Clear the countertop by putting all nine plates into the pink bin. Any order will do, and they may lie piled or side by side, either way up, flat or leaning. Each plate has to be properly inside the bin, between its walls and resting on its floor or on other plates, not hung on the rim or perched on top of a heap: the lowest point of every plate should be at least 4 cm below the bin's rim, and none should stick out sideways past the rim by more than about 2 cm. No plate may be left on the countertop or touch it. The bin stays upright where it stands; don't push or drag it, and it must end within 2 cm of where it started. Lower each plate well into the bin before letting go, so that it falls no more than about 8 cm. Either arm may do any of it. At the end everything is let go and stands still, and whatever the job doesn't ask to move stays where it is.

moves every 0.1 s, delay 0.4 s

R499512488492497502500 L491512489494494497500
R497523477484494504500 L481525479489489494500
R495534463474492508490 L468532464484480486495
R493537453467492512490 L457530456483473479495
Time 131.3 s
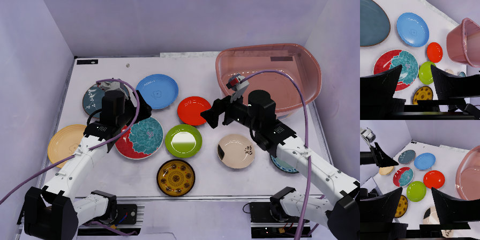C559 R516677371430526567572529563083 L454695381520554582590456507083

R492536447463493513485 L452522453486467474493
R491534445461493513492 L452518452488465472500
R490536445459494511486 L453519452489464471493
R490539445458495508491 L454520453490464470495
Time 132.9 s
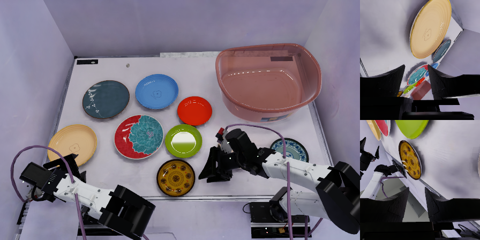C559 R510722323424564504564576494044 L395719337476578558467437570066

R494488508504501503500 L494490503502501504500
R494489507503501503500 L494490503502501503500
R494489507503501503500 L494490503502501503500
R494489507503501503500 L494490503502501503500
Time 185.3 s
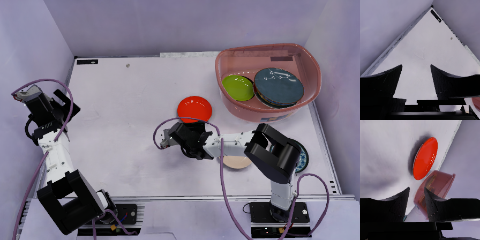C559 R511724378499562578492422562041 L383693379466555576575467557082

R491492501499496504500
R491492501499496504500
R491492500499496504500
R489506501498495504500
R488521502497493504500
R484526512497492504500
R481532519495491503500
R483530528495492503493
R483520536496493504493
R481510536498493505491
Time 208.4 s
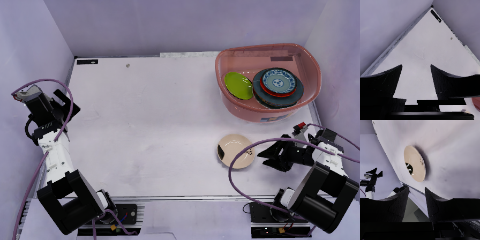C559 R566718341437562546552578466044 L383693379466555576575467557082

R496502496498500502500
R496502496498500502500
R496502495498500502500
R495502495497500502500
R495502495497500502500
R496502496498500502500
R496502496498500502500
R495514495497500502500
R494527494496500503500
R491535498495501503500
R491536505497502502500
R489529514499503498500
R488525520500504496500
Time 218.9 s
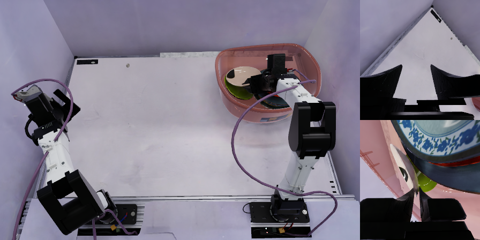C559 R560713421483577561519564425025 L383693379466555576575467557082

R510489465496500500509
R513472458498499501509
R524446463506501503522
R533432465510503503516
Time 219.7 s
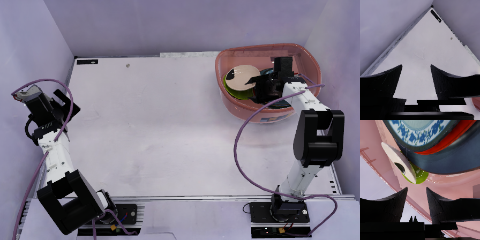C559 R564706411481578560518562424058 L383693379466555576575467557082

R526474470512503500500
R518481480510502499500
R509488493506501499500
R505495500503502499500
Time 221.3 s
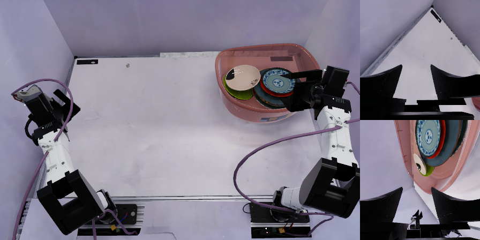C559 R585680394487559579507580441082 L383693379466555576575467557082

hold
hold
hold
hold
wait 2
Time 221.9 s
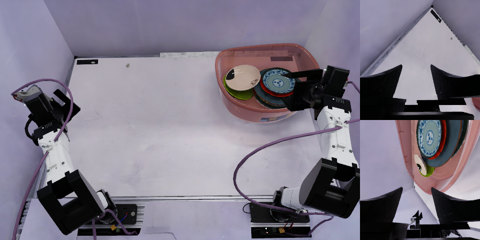C559 R585679394488559580507581442082 L383693379466555576575467557082

hold
hold
hold
hold
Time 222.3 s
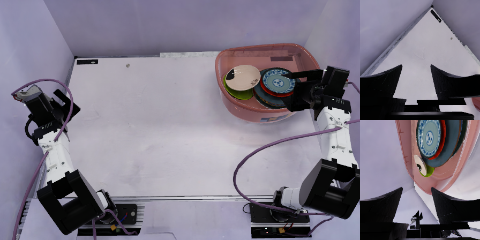C559 R585680394488559580507581442082 L383693379466555576575467557082

done
